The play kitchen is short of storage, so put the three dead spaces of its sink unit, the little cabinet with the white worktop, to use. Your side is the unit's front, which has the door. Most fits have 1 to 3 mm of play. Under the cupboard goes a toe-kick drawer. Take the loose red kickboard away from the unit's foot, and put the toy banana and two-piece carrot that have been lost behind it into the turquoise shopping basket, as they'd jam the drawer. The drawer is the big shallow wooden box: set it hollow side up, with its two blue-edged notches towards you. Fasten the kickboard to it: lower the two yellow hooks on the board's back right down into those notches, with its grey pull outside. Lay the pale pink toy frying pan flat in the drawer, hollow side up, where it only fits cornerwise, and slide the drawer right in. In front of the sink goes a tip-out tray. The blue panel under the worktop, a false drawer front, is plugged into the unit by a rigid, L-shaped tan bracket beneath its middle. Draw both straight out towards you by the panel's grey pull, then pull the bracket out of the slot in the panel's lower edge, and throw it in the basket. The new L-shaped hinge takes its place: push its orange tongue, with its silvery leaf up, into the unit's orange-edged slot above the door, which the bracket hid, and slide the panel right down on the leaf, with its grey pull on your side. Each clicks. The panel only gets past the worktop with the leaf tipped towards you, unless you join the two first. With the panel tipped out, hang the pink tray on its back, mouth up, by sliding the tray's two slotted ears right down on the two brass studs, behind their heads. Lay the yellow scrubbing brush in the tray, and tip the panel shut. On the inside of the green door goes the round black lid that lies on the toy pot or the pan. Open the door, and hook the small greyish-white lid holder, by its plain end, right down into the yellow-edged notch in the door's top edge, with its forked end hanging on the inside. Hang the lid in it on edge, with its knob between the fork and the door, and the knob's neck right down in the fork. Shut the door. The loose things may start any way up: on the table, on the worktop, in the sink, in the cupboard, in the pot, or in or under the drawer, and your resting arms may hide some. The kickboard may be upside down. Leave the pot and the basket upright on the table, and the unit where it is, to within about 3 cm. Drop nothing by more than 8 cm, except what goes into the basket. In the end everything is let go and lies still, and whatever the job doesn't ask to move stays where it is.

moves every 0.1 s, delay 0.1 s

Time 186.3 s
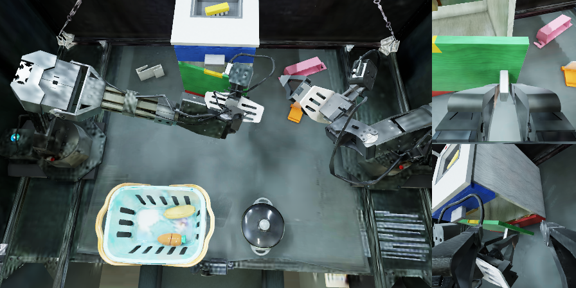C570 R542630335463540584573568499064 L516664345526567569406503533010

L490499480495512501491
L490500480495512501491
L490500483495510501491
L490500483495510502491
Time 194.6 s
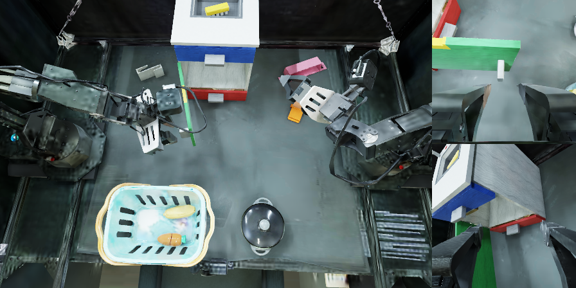C570 R542630335463540584573568499064 L473657314552585507478505598034

L503497503
L502497503
L502497503
L502497503
L502497503
L502497503
L502498503
L502498503
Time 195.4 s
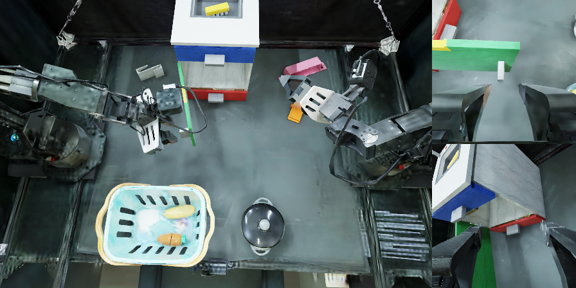C570 R542630335463540584573568499064 L474657314552585508479504598034

L502498503
L490491506500500502500
L479484510500499504500
L471482518498497505508
L468487524498496506508
L472491524498495506500
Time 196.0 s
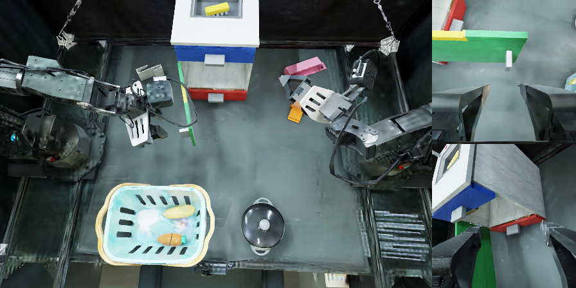C570 R542630335463540584573568499064 L466652318548587507479503598039

L476500528497495507505
L478506532497496508500
L478510537497494509500
L484508525498495506500
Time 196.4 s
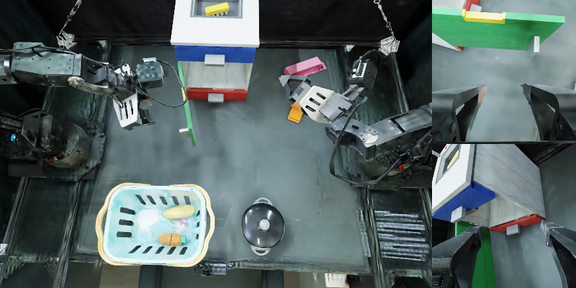C570 R542630335463540584573568499064 L458651328541591507475504597045

L487512524497496506500
L487517527497497507500
L484521536497495509500
L488516525497496507500
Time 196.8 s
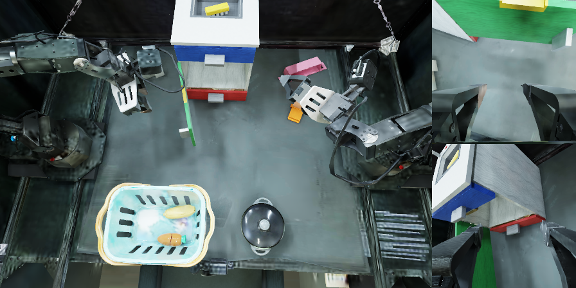C570 R542630335463540584573568499064 L454655338534594507472504596045

L489516525497497506500
L489517528497497507500
L486519536496495508500
L491513525497496505500
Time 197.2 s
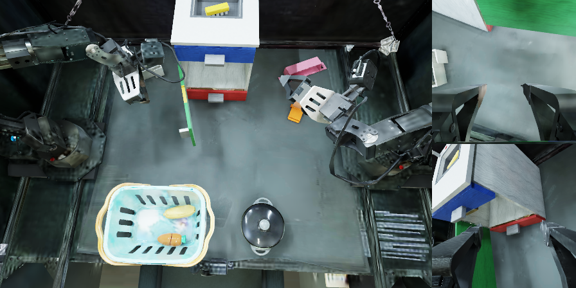C570 R542630335463540584573568499064 L450660347526596505469504595045

L490513525497496505500
L489515529498497506500
L486518536497495508500
L490513526498496505500
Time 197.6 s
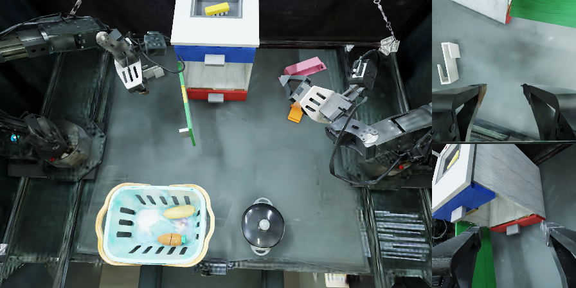C570 R542630335463540584573568499064 L447665357519598503465504594045

L489514525497497506500
L488515530497497506500
L485517535497496507500
L485517535498495507500
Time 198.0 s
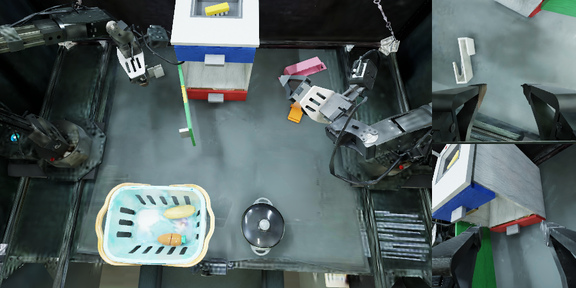C570 R542630335463540584573568499064 L443670367512599501462503593045

L487515529498496507500
L489512524498497505500
L491509520498498504500
L492507517498498503500
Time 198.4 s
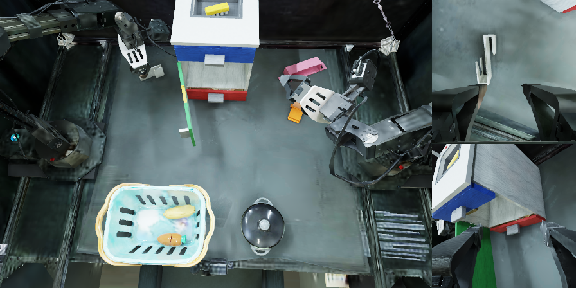C570 R542630335463540584573568499064 L440675376505600500459502591045

L493507513499498503500
L494505511499498503500
L495505509
L494504509
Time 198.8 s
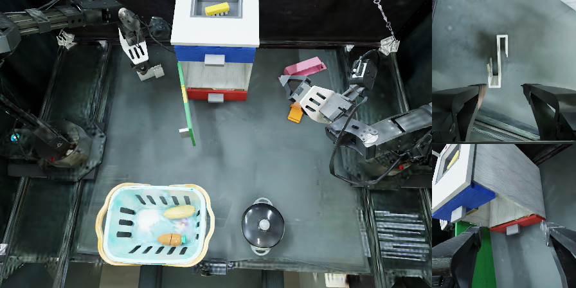C570 R542630335463540584573568499064 L438677381502600499458502591045

L494504508499498502500
L494504509
L495503507
L496501505
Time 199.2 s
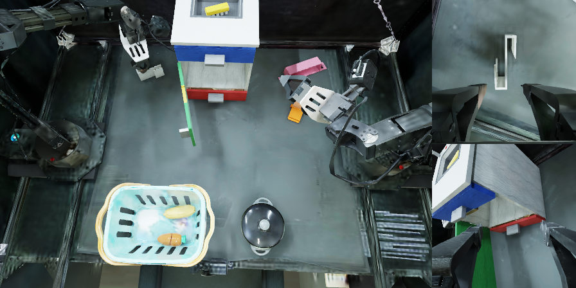C570 R542630335463540584573568499064 L437679383500600498457501590045

L497500502
L497500501
L498500501
L498500501
L497500501
L497500501
L497500501
L497501501
L497500501
L497500500
L497500501
L497500501
L497500501
L498500501
L497500501
L497500500
L498500501
L498500501
L498500500
L498500501
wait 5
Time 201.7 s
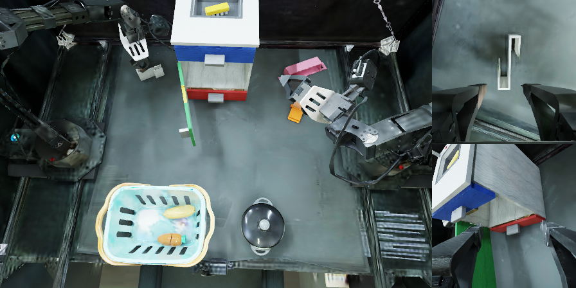C570 R542630335463540584573568499064 L437679384500600498457501590045

hold
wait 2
L500507500
L500514499
L499514499
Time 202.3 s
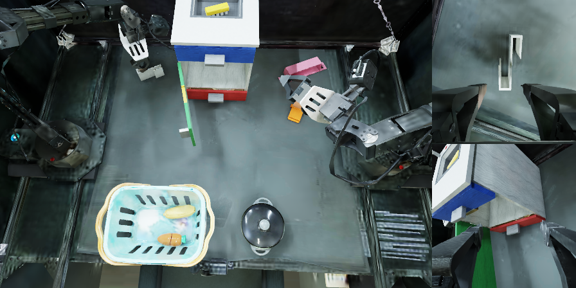C570 R542630335463540584573568499064 L437680385500600498456501590045

L498514498
L498513498
L498513497
L498509497
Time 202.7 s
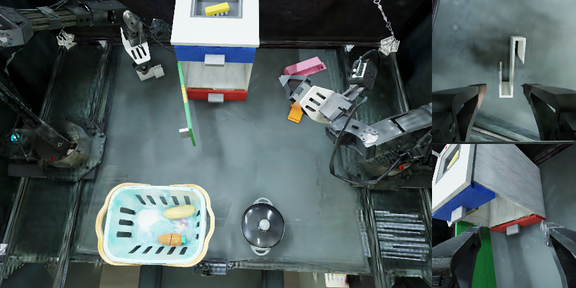C570 R542630335463540584573568499064 L437684385500600499456501590045

L498508497
L499509497
L498511497
L498511497
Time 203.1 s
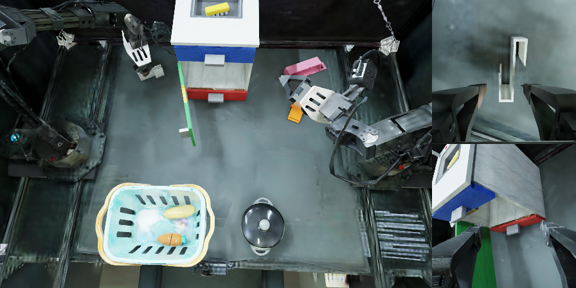C570 R542630335463540584573568499064 L437686385500600499456501590045

L498508497
L498505497
L497503497
L498502497
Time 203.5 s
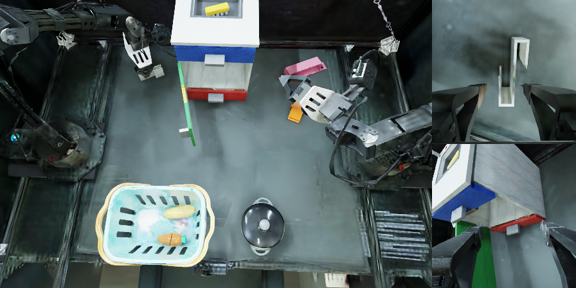C570 R542630335463540584573568499064 L437688385500600499456501590045

L499502498
L498502498
L498502498
L499501498
L498501498
L498501498
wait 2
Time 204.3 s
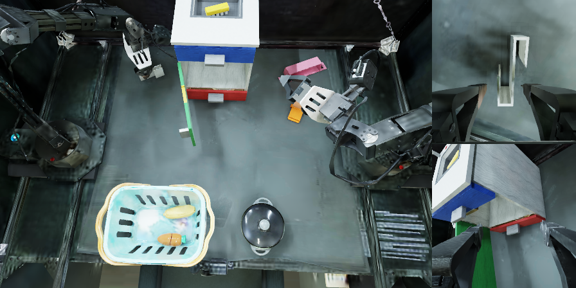C570 R542630335463540584573568499064 L436689384500600498456502590045

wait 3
R485495499505495499500 L500499500500500500460
R471490498510490498500 L501499500500500500460
R461486498512488497493 L501490500500500500469
R459484499513488497493 L501480500500500500482
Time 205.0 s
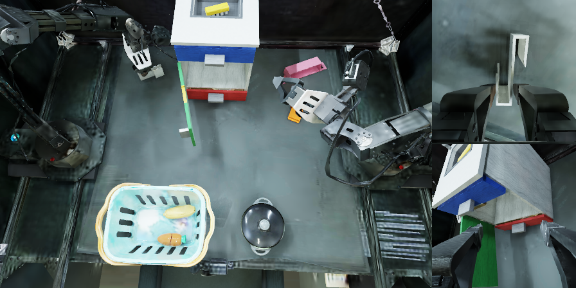C570 R536629334458535583574567509062 L436689384499600498456502590019

R467486501511491498495 L502478502500500500482
R467486501511491498495 L508473497500504495482
R464484500512489498495 L512470490499507491490
R469484501510491499500 L512472490499507491490
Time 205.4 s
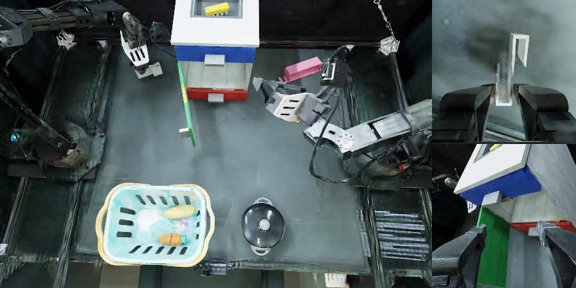C570 R524625333448526581574561528054 L436683382501600496459504591019

R469485501510491499495 L513470486498508490490
R465483500512490498495 L514467482497510489490
R469485501511491498500 L513469484498509489490
R468484501510491499495 L514468483498509489490
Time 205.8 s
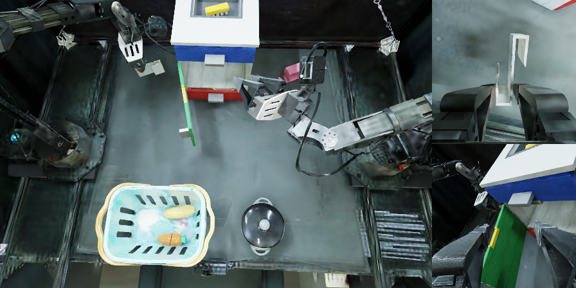C570 R512621333438517577571554545049 L440673377512599492471511595019

R466483501511490499495 L516467481497510488490
R469483501511491499500 L514469483497510489490
R469482501511490499495 L516467483497510489490
R466481500512489499500 L517464482497511488490
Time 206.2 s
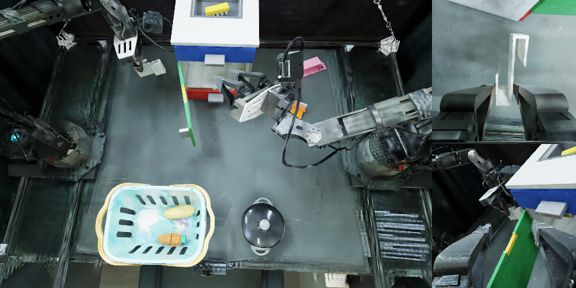C570 R501617332430510571566546559043 L444663370522596486485518597019

R470482501510491499500 L516467484498510489490
R470482501511491499495 L516466483497510488490
R468480501511491499495 L517464481497511487490
R471481501510492499500 L516467483497510488490
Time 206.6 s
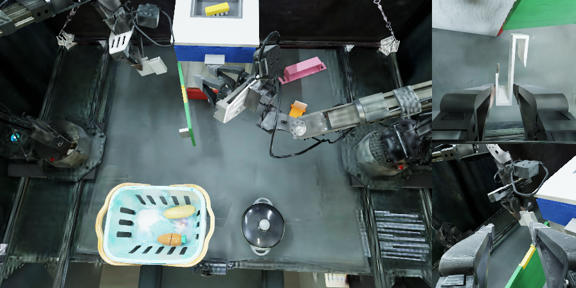C570 R490613331421503562559535573037 L448653364531592478499523597019

R474482503509493500500 L516466482497511488490
R475481502509492500500 L517464480497512487490
R479483503508494500500 L515467482497511489490
R489488503504497500500 L516466481497511488490
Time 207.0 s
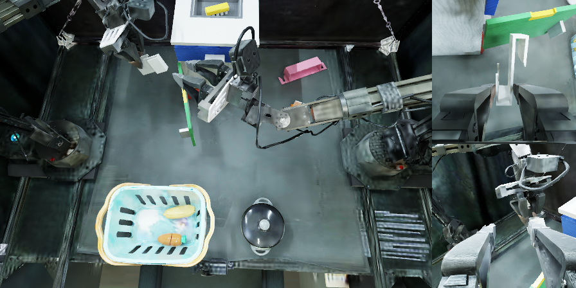C570 R480609331415499553551525582036 L452643358540587470515526595019

R496492504 L517463479497512487490
R499494504 L516466480497511488490
R500494504 L516467481497511489490
R501494506 L515469481497511489490
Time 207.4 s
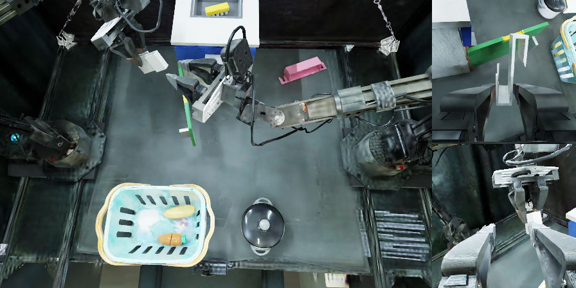C570 R477609331414499551550522584036 L455633352546580462529527592019

R501494505 L513472483497510490490
R501493505500501501500 L511476485498508492490
R501494505 L510480488499507493490
R502494506 L509482489499506493490
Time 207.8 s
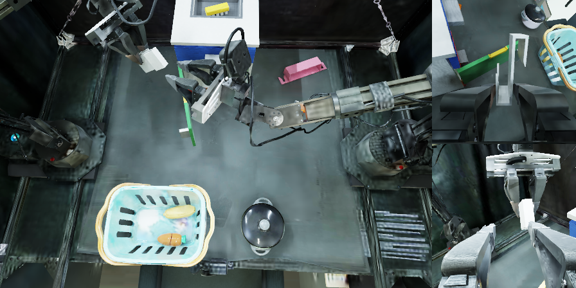C570 R477610331414499551550521584036 L458625348549575455540527588019

R502495506 L508484490499506494490
R502494506 L508485491499505495490
R501495505 L507486491499505495490
R502495505 L507487492499505495490
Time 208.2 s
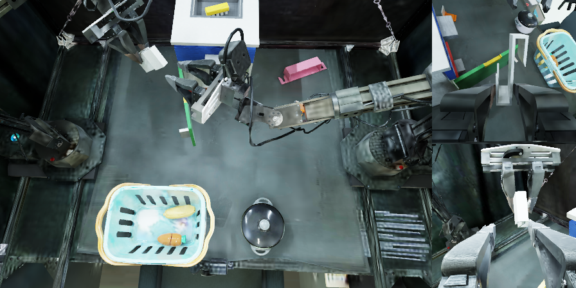C570 R477611331414499551550520584036 L459622345551572452545526586019

R502495505 L507487492499505496490
R502495505 L507489493499504496490
R502495505 L506492494499503497490
R503494505 L505494496499502498490
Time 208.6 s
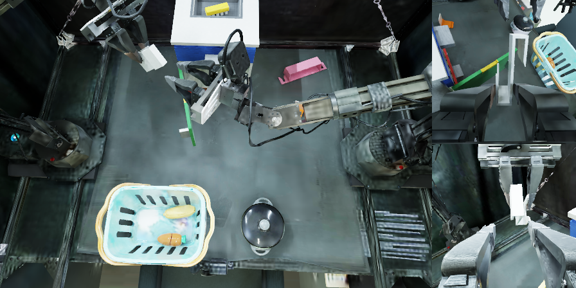C570 R476611331414499551550520584036 L460619344551570450548525584019

R503494505 L504495497
R503494505 L504495497
R503494505 L504495497
R503494505 L505495497
R503494505 L505495497
R502495505 L503497497
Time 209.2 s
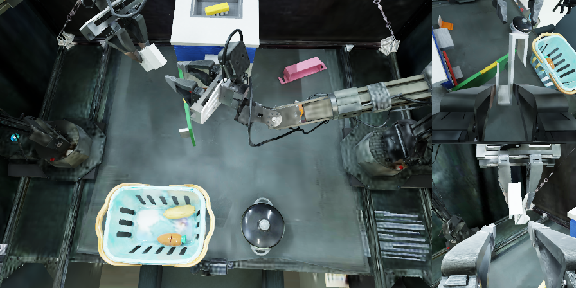C570 R477611331414499551550521584036 L461619343551569450549525584019

R502495503 L503498498
R502495501 L503498498
R502495501 L503498498
R502495501 L503498498
R502495501 L503498498
R501496501 L502499499
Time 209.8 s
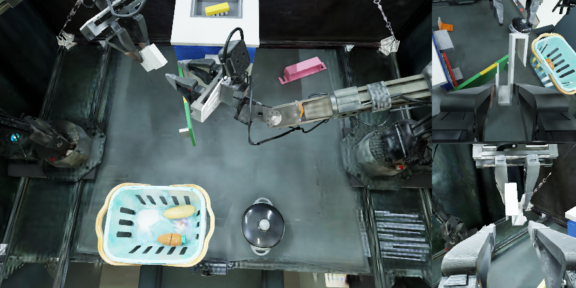C570 R477611332414499552550521584036 L461618343552569449549524584019

R501496501
R501497500
R500498500
R500498500
hold
R494498504500500498500
R488497508501501498500
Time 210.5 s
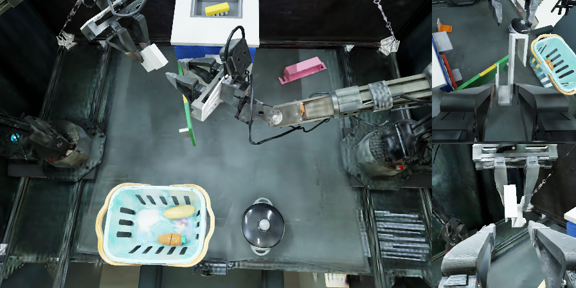C570 R477610332415499552550522584036 L461618343551569449550525583019

R488497508
R487501506
R486503505
R486503504501499498500
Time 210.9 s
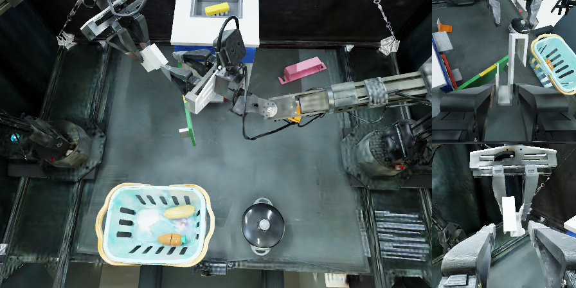C570 R474608335415499553551521583036 L461618343551569449550525583019

R490504503
R491505503
R490506503
R489506503
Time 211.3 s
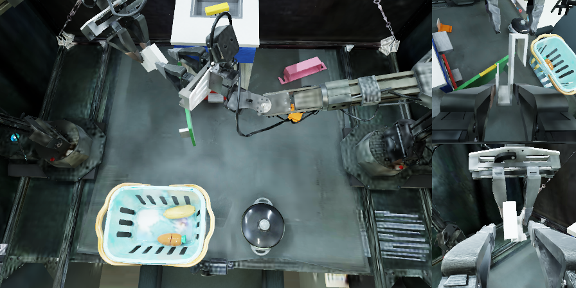C570 R472608336415499553551521583036 L461618343551569449550525583019

R489505503
R490505502
R493505501
R495505501
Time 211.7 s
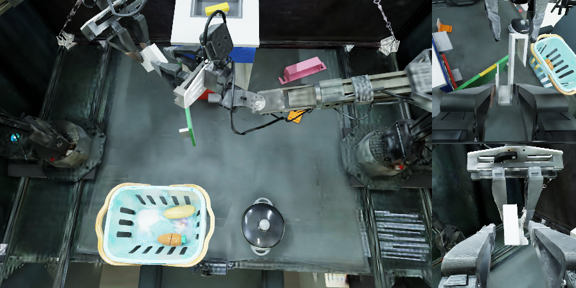C570 R469608338415499553551521583036 L461618343551569449550525583019

R496504499
R496504499
R496504499
R496504499
R496504499
R496505499
R496505499
R498503499
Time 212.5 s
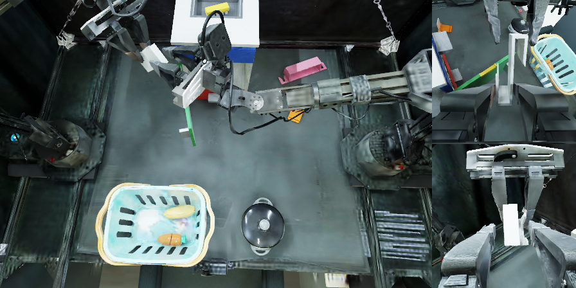C570 R469609338415500553551520583036 L461618343551569449550525583019

hold
hold
hold
R499500500500500499465
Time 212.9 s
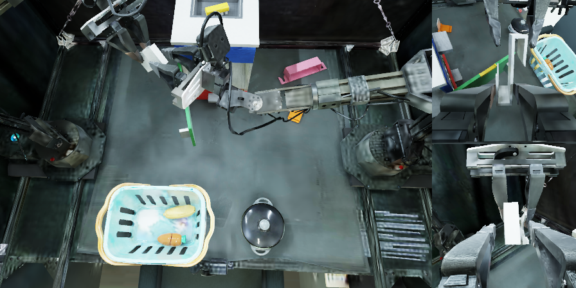C570 R469609338415500552551520583036 L461618343551569449550525583019

R499501500500500499465
R499500500499500500479
R500500500499500500486
R500500500500500500486
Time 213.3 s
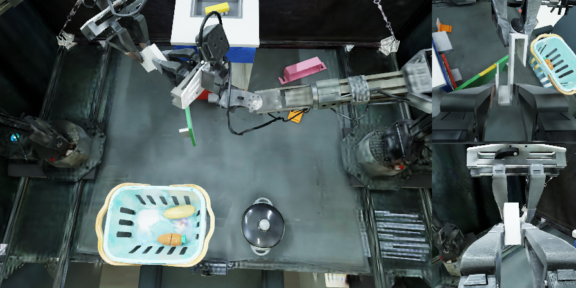C570 R468609338415500552551519584015 L461618343551569448550525583019

R500500500500500500486
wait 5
L500500500500500500517
L500500500500500500517
L500500500500500500514
